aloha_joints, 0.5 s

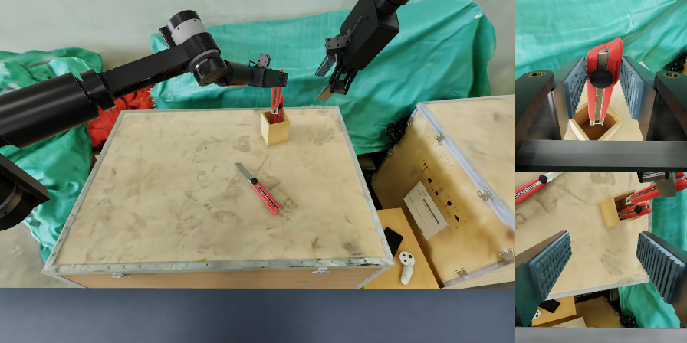R joints 21 67 -60 102 82 -54, 630 -154 327, 33 25 -91, 94 0 34, 58. L joints -2 89 -53 124 -40 131, 766 -54 260, 77 -39 -50, -40 -91 9, 30. Torso joints 162. Base. Head 0 53. Camera 111 1 665, 61 0 -79, 0 -100 0
[-0.042, 1.559, -0.931, 2.166, -0.703, 2.288, 0.36, 0.368, 1.162, -1.048, 1.783, 1.437, -0.946, 0.69, 0.162, 0.000, 0.000, 0.000, 0.000, 0.920]

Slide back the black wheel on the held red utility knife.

[0.045, 1.587, -0.874, 2.239, -0.638, 2.278, 0.00, 0.368, 1.162, -1.048, 1.783, 1.437, -0.946, 0.72, 0.162, 0.000, 0.000, 0.000, 0.000, 0.920]
